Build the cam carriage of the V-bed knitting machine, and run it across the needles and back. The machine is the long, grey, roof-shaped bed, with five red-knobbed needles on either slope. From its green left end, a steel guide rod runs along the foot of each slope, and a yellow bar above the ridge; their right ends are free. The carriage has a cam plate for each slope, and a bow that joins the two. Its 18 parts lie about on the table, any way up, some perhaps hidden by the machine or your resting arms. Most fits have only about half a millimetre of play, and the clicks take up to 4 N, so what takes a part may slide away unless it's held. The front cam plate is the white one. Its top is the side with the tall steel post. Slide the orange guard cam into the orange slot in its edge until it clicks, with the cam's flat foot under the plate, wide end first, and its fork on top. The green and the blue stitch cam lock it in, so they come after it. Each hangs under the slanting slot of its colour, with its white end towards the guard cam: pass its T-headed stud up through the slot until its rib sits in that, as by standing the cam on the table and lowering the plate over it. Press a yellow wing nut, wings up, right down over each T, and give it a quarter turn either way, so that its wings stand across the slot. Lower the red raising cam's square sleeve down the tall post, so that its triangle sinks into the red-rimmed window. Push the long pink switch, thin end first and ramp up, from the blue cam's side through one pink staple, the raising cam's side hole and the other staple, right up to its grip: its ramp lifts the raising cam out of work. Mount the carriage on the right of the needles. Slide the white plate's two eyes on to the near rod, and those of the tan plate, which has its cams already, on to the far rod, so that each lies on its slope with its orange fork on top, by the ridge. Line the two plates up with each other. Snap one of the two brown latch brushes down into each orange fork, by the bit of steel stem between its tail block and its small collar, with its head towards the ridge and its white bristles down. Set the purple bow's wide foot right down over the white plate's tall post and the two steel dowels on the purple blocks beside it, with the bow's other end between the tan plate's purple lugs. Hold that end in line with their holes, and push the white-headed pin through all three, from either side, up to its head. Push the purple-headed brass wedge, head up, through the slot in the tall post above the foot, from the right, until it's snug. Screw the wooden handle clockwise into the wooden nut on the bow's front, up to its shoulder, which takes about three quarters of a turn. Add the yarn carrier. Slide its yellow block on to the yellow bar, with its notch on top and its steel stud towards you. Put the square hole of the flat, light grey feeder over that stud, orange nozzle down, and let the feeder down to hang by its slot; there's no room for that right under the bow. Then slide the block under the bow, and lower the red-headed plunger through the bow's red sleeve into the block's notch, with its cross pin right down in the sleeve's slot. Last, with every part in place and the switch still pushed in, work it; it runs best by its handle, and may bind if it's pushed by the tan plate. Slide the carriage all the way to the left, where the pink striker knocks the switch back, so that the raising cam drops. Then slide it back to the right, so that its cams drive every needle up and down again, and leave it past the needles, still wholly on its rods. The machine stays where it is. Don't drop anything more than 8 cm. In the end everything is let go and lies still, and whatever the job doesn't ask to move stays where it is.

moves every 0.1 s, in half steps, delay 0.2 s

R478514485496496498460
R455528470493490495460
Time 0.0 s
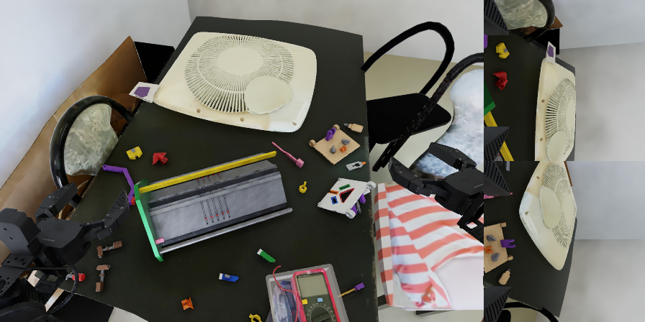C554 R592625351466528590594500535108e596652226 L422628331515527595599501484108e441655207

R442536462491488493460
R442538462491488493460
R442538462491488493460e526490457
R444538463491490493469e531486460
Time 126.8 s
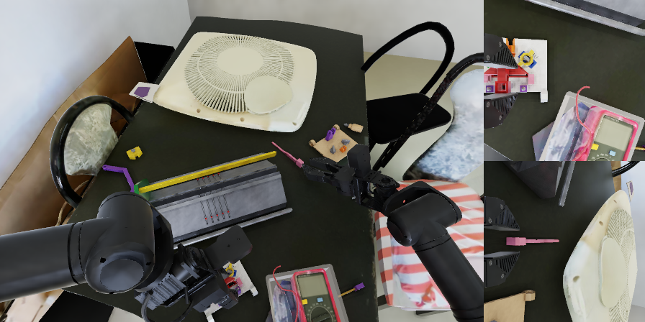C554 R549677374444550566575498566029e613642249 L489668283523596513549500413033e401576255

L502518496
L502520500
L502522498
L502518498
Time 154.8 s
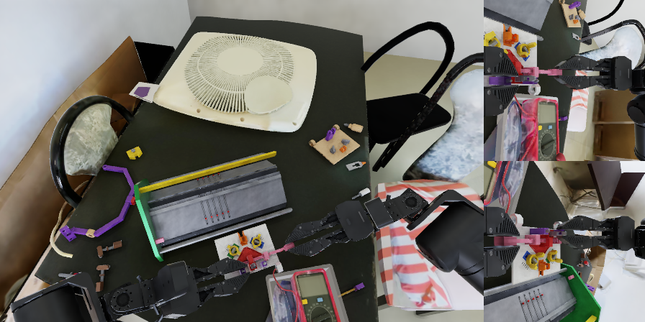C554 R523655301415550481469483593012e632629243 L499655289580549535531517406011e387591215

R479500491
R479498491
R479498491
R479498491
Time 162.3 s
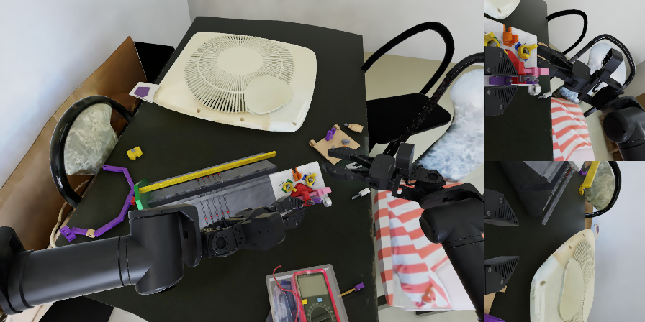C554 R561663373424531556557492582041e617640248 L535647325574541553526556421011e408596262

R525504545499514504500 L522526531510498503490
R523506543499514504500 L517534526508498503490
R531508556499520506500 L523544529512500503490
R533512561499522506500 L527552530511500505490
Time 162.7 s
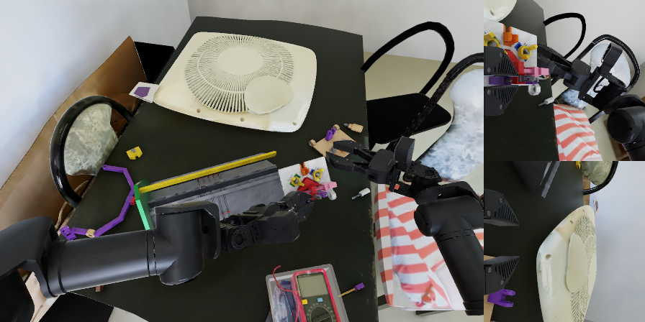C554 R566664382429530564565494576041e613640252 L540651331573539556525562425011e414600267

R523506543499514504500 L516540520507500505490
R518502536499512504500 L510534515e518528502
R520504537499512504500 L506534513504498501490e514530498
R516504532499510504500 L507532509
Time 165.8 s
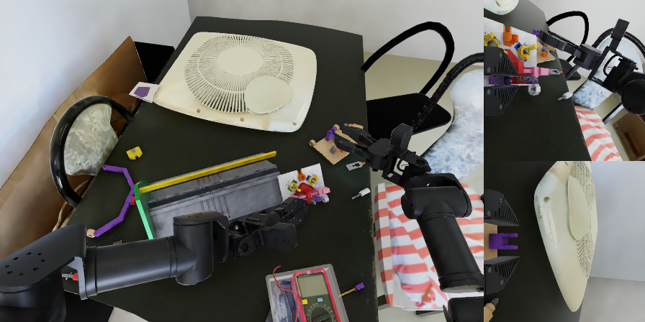C554 R577668401443527578581499559041e606639263 L538669335572537559523568430011e418609267

L455500486
L455500486e466500467
L457500487e468502466
L461500489
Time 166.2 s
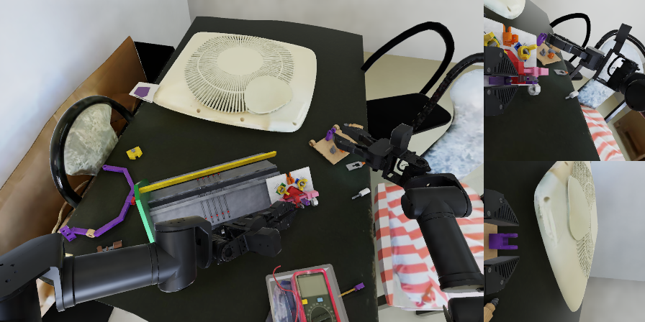C554 R577668401443527578581499559041e606639263 L530669332572537559522568430011e412608262

L467500490
L473500491
L484500496
L486500496
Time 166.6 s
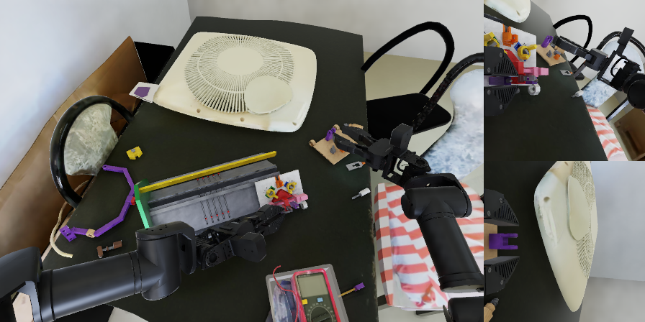C554 R577668401443527578581499559041e606639263 L522669330572537559523568430011e407607256

L486500496
L484500496
L484500496
L484500496
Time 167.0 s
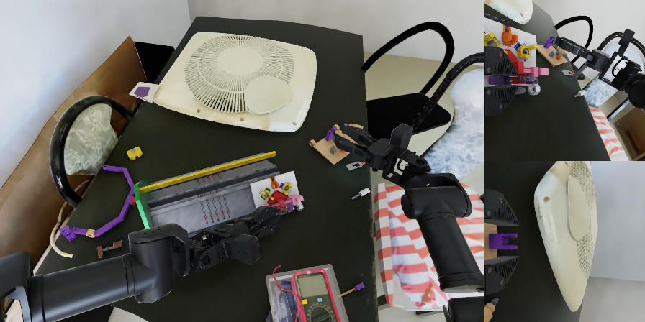C554 R577668401443527578581499559041e606639263 L520669329572537559523568430011e405606255

L486500496
L492500497
L496500499
hold
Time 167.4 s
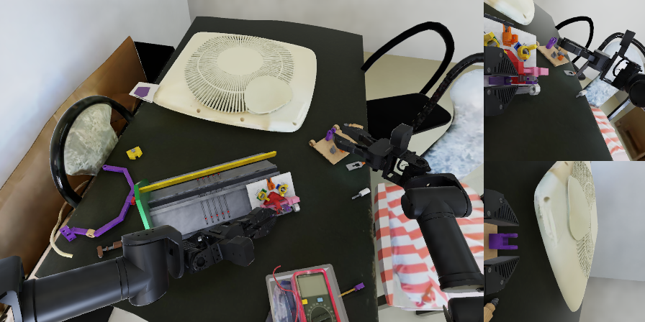C554 R577668401443527578581499559041e606639263 L518669328572537559523568430011e404606253

hold
L496500499502500500490
L492500497502502498490
L486500496
L482500496
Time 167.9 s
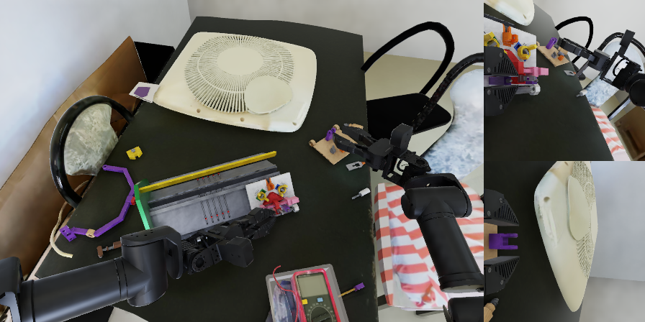C554 R577668401443527578581499559041e606639263 L517668328572536559523569431011e403606252

L482500496
L482500496
L479500493
L477500493
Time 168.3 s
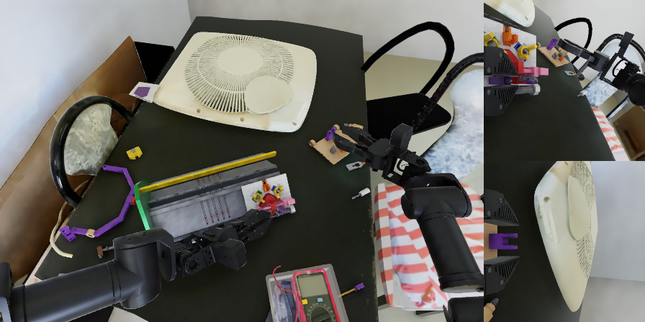C554 R577668401443527578581499559041e606639263 L513669326573536559523568431011e401605250

L480500496
L490500499
L490500499498500500490
L486500498494500499490
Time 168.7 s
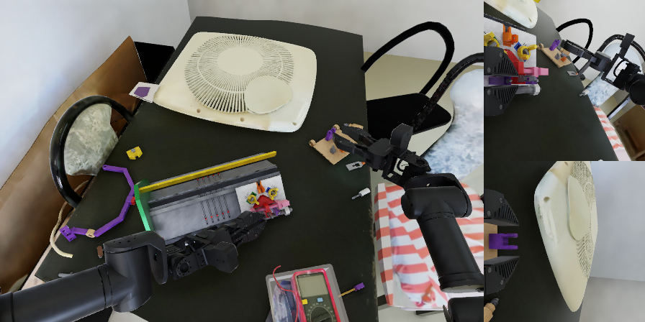C554 R577668401443527578581499559041e606639263 L510669325573536559523568431011e399604247

L484500500492500497490
L484500500492500497490
L490500501
L494500501
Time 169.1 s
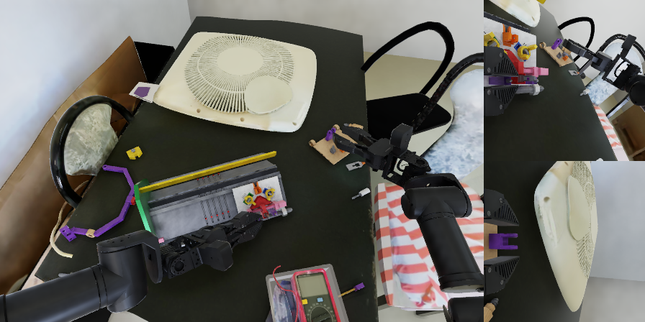C554 R577668401443527578581499559041e606639263 L508668325573537557523565428011e398603246

hold
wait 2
L498500502500498500514
L500500502500498500513
L500500500500500500511
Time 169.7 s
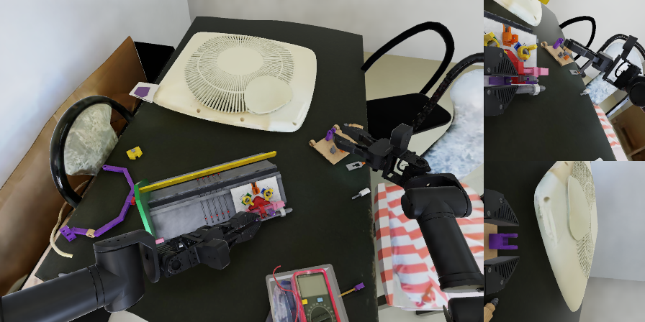C554 R577668401443527578581499559041e606639263 L507668325573537557524565428015e398603246

L498504498498500502505
L498506498
L498506500
L498508500
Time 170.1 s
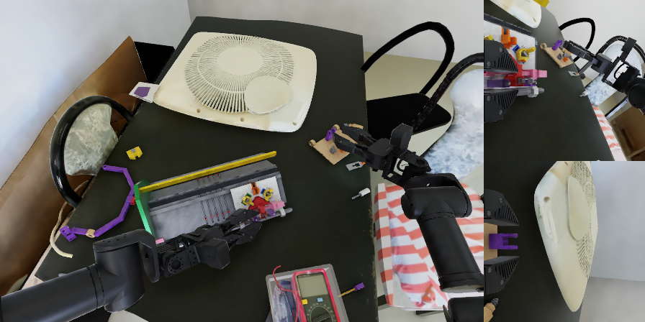C554 R577668401443527578581499559041e605639263 L507668325573537557524565428023e398603246

L498508498
L498508498
L500508498
L500508498
L498508498
L500506498
L500506498
L500506498
L498506498
L498506498
L500506498
L500506498
L500506498
L500506498
R493504509500502502500 L500506498
R488506519 L500504498
R486506518
R490502517
R492502513
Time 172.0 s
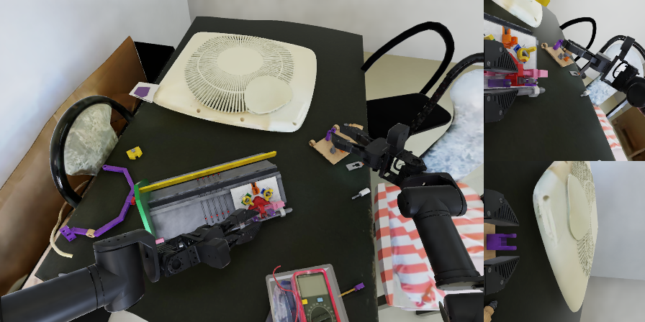C554 R575669403444527578581500559041e604638265 L507668325573537557524565428023e398603246

R493502511
R493504511
R492504513
R492504513
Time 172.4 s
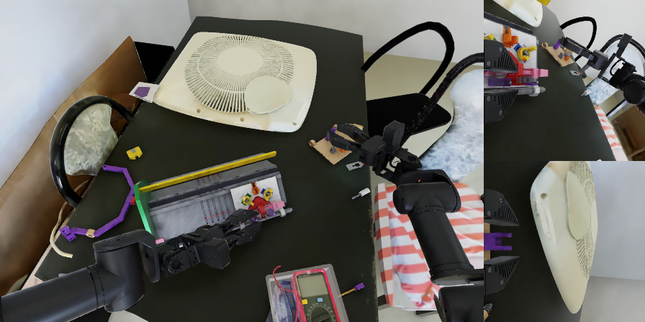C554 R573670406444527578581500558041e602637268 L507668325573537557524565427023e398603246

R495500507
R498500504
hold
hold
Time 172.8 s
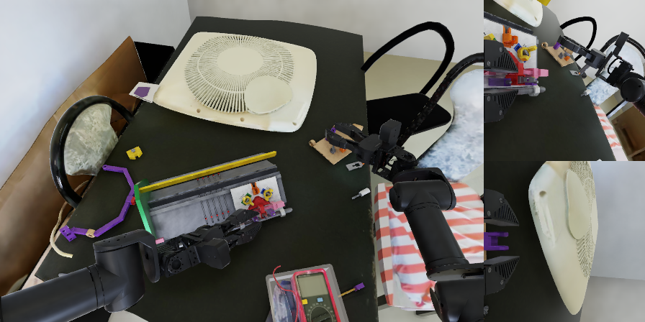C554 R573670407444527578581500558041e600636270 L507668325573537557524565427023e398603246

hold
hold
R500500498502500500460
R500500498502500500460
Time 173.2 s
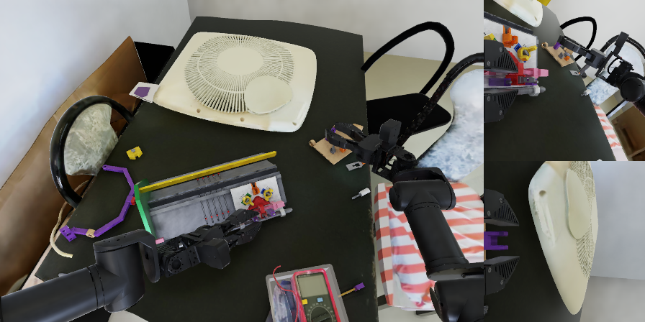C554 R573670407444526578581500558037e600636270 L507668325573537557524565427023e398603246

R500504498500502500468
R502504498498502500476
R500504498498500500476
R502504498498500500476
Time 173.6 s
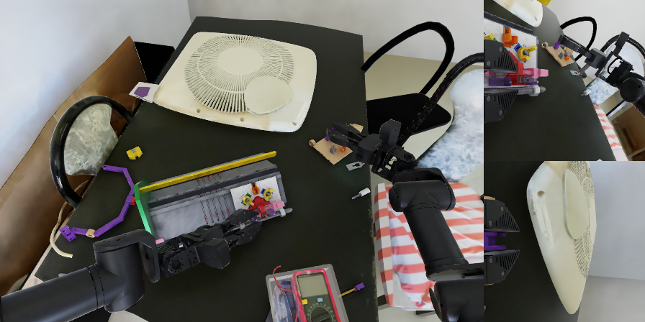C554 R572670407444526579581499558024e600636270 L507668325573537557524565427023e398603246

R502504498
R502504498
R502504498
R504504499
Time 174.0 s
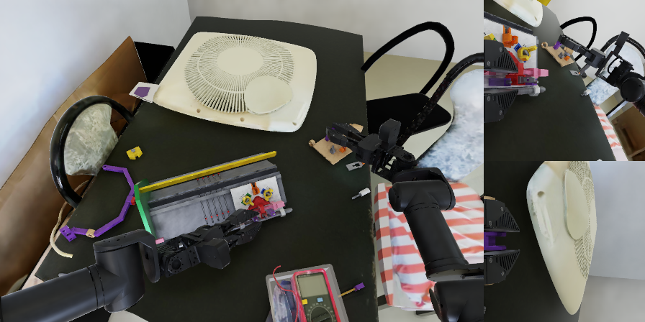C554 R572670407444526579581500558024e600636269 L507668325573537557524565427023e398603246

R504504499
R504504501
R504504501
R504504499
R502504498
R502506498
R504486499 L485492488
R504468499 L471486478
R478470495491506495490 L469470478
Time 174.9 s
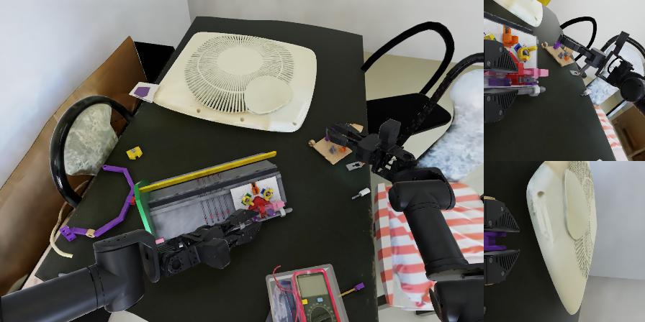C554 R572669407444527578581500558024e601637269 L505668324573538557524564427023e397602243

R455482490479510489490 L476460481
R437486486477508487490 L475442489
R443486489481508490490 L470432496498498500500
R449486492483508490490 L468426500496498499500
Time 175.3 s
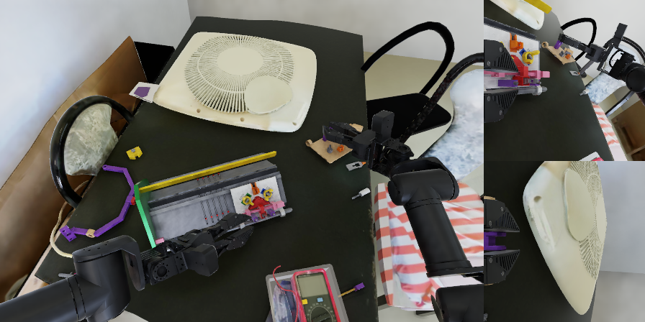C554 R565668405452543577585502552024e599638268 L500660320573539557524563426023e393598236

R466488496491504495490 L482452500
R466486496493504495490 L469460502494496499506
R467496494485508492490 L452458496486494500506
R449488492483506492490 L439444502486492502505
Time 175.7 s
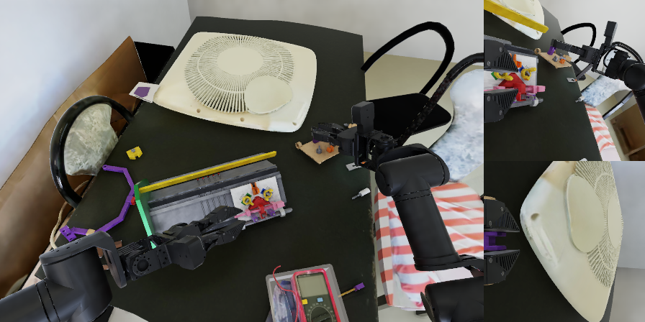C554 R558668403459553574588503547024e595637271 L493651319572542555525558423025e389593229

R464484497491504495490 L464460501494496501500
R466486498491504495490 L460468501494496501500
R465496494483508492490e473474535 L444474495486496500500
R450488494483508492490e462464544 L427466501486492500500
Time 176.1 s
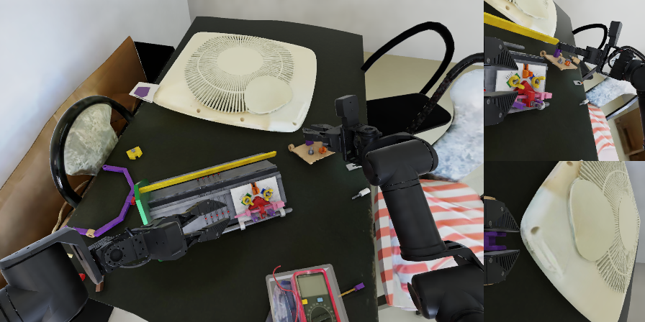C554 R551668401465563569590503543024e589634276 L484645318570548553527551418028e388589221

R468486500491504493490 L451474504494494501500
R466490498489504495490 L449482502494496501500
R463498491483508492490 L438486496488496500500
R449490492481506492490 L421482500486492502500
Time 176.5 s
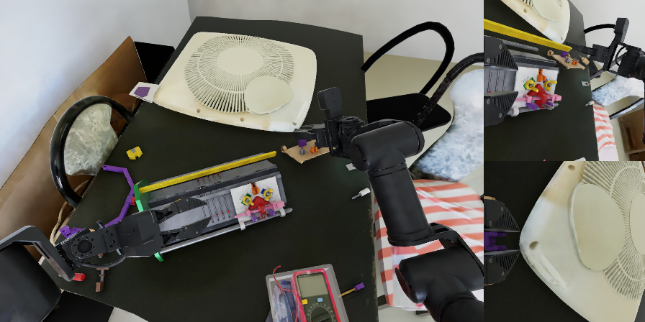C554 R544668400472572563592502538024e582628282 L473641317568553550529543415028e387587214

R464488497489504495490e474462529 L449486502492494501500
R468490498489506495490e476460529 L449490504494494501500
R470498494485508490490 L436498496488496500500
R451492492481506492490 L419498500488494502500
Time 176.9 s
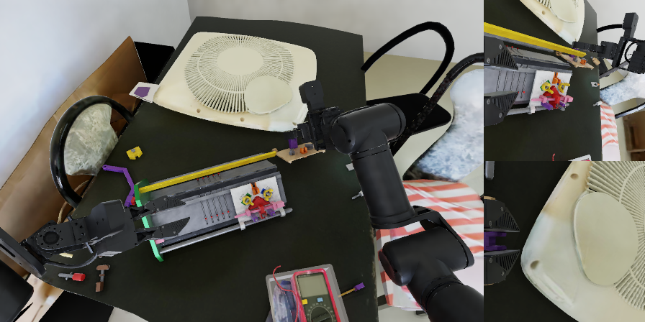C554 R537668398480580556594501533024e572620288 L461640316566558547532536412028e387586209

R464490497488504497490 L447496501494494501500
R488490500 L449500502492494501500
R504498501e517492508 L436508496488496500500
R502500500e521492507 L422510498488492502500
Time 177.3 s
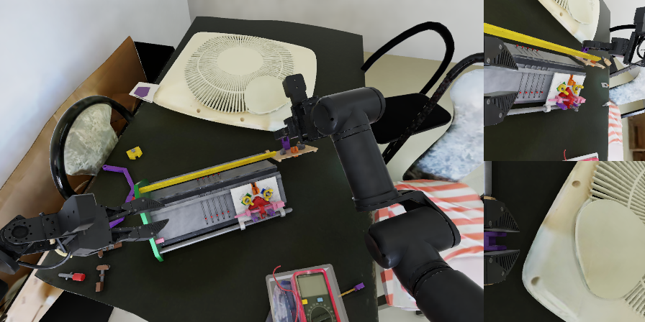C554 R531667397483584551595500531024e567614292 L452640315565562545533530411028e387586207

R511498505 L448506499492494501500
R506496503 L452512500492496501500e500490502
R502496502 L440520498488496500500
R504496502e517492506 L430528497486494502500
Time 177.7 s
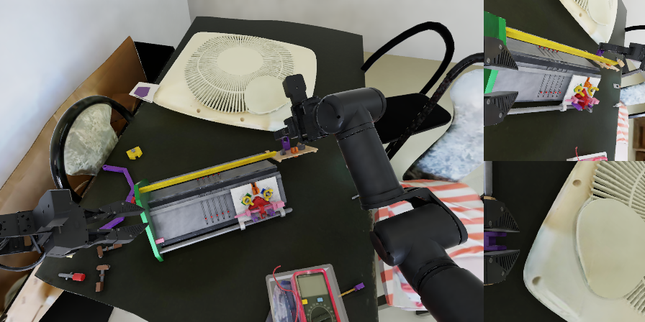C554 R531667397483584551595500531024e570613293 L437644314562567541537521409028e387586206

R504498502e523490507 L454518498492496501500
R511498505 L458522499492496501500
R508498503 L452534496488496500500
R502496502 L440544496486494502500
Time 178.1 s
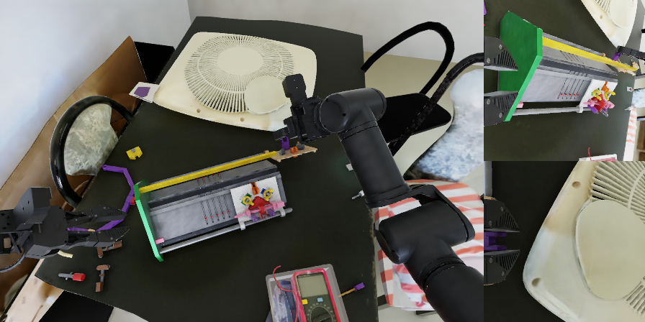C554 R531667397483584551595500531024e572612293 L427649313561570537540514409028e387585208

R502496502 L460528499490496501500
R504496502e521488507 L466534498490496501500
R502496502e525486509 L464548497488496500500
R515498506 L458558497488496500500
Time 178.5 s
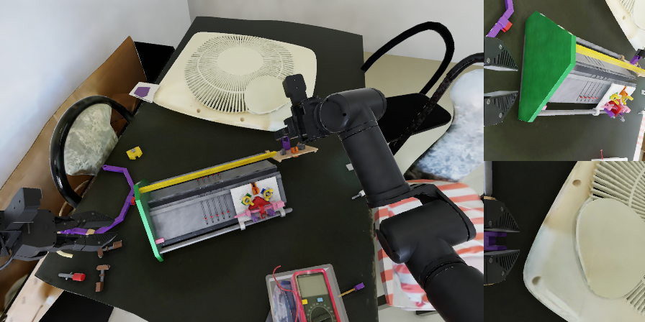C554 R530667397482584551595501532024e573611294 L418656313559574533543506410028e387587212

R508498503 L470542498492498501500
R504498502 L480536497
R504498502 L486534498
R504498502e517488506 L486536498498500502500
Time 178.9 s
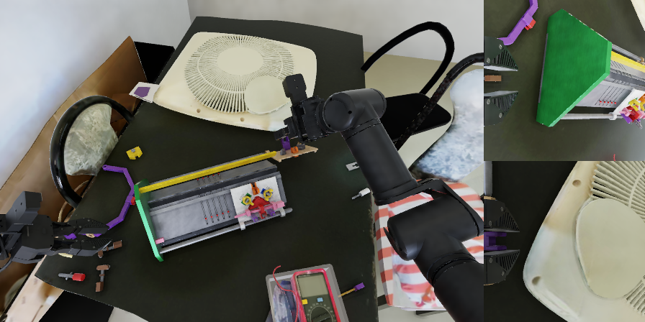C554 R531667397483584551595500531024e575610294 L413664312559575530544501410028e387588215

Re519486506 L490528501
R512498503 L494522501
R506496503 L494518499
R502496502 L494516499500498500500
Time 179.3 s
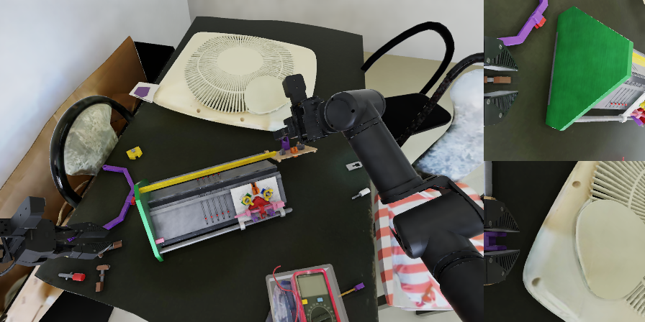C554 R531667397483584551595500531024e577609295 L411671312558576529544501410028e387590218

R502496502 L496514501
Re513488506 L496514501
Re515486506 L496512501
R512500503 L498508502
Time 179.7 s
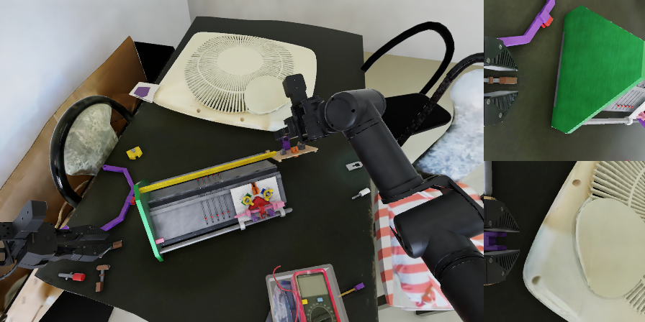C554 R530667397482584551595502532024e578609295 L410673312558576529545500411028e387591219

R506500503
hold
hold
hold
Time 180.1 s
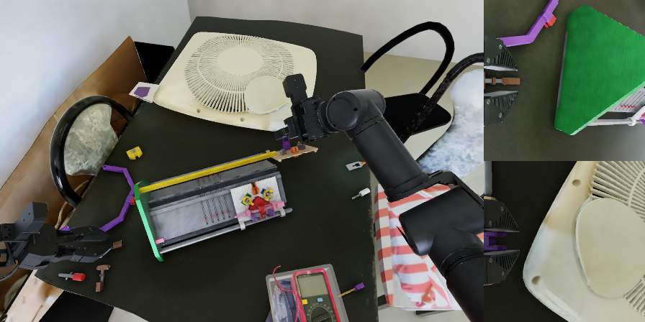C554 R531667397483584551595500531024e579607296 L409674312558576529545500411028e388591220

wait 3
R498498500
R496496498498498498490
R490496497
R483498494
R481502492
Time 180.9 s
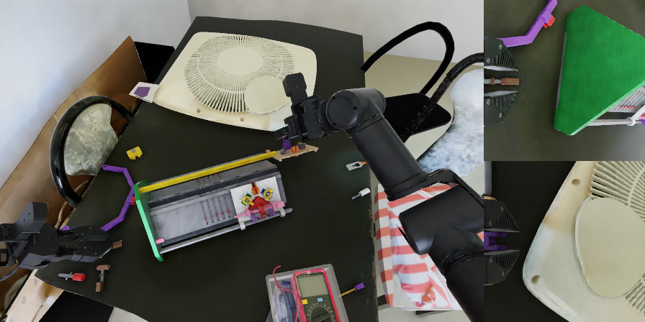C554 R530666397483585551595500532024e578607296 L410674312558576529545501411028e388591220

R481502492
R477502491e500498500
R473502491e502496502
R471500490
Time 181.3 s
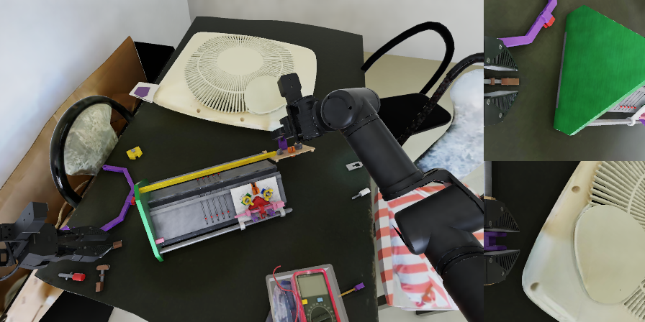C554 R527666396483585550595500532024e577607296 L410674312558576529545501411028e388591220

R467500488
R454500484
R450502484
R452502484
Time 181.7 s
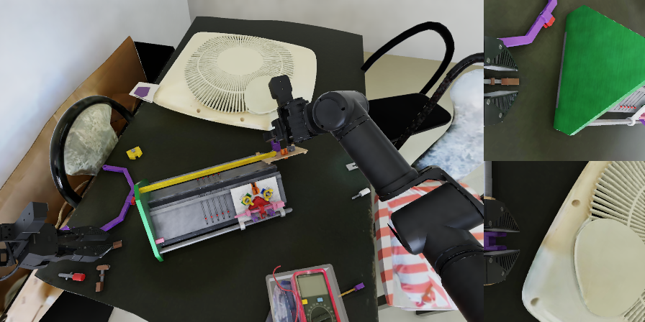C554 R519666393484585551595499532024e573606296 L410674312558576529545501411028e388591220

R452502484
R456502484
R461502487e490496501
R469502488e496494501
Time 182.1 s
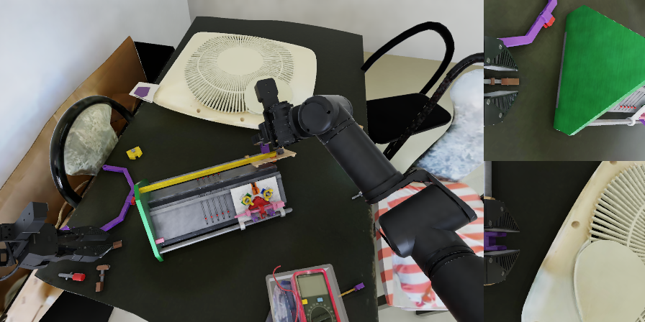C554 R512666391484585551595499532024e569606295 L410674312558576529545501411028e388591220

R490500497
R492500497
R487500494
R481500494
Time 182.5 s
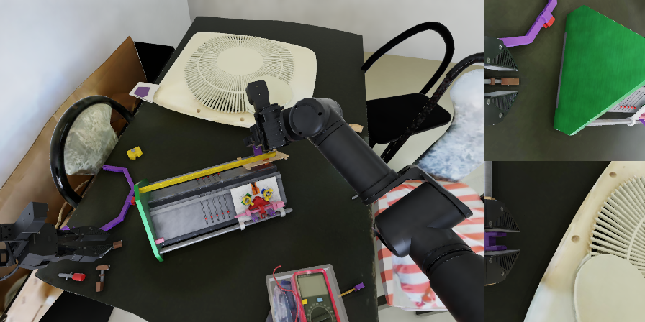C554 R507666389484585550595499532024e567605295 L410674312558576529545501411028e388591220

R483502494
R485500494e502492502
R485500494e503490504
hold
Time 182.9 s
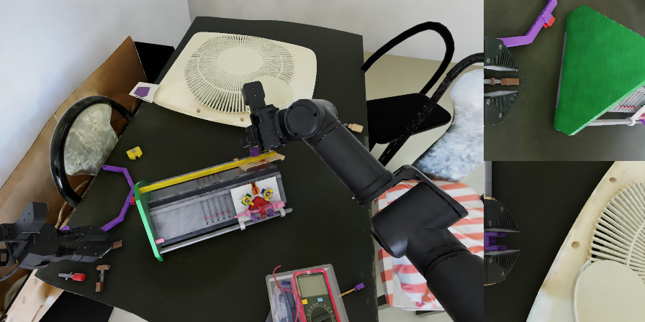C554 R504666388483585550595501532024e566605295 L410674312558576529545501411028e388591220

hold
hold
hold
R498500500
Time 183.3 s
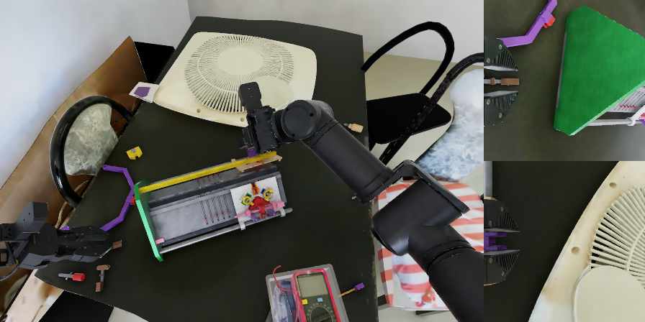C554 R503666388483585550595500532024e565604296 L410674312558576529545501411028e388591220

R496500499498502502490
R488500497
R481500494
R475500493
R477500493
R475498493e494490503
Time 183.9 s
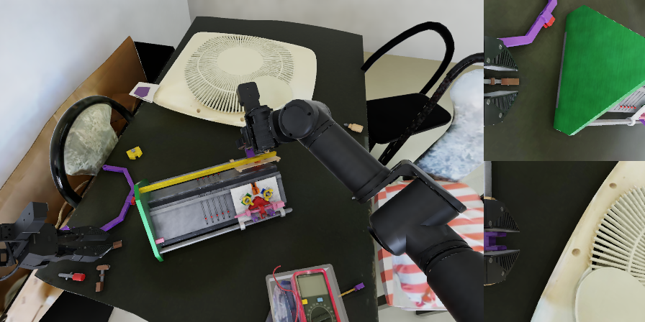C554 R500666387483585550595500531024e564603296 L410674312558576529545501411028e388591220

R473498491e494488503
R481500494
R486500496
R483498494504500501490
